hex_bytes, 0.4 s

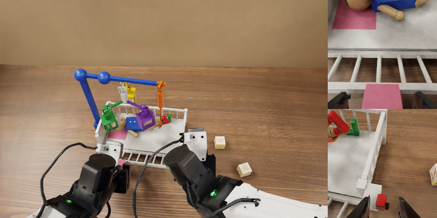R 53 599 305, -2 58 82, 100 -1 3, 25. L -155 640 288, 11 63 77, 99 -1 -14, 52. Camera 703, -3 80 61, 100 4 0

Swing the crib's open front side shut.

7FA8068097FD7F37F5B7A7FE7FC7FD8008008006F3
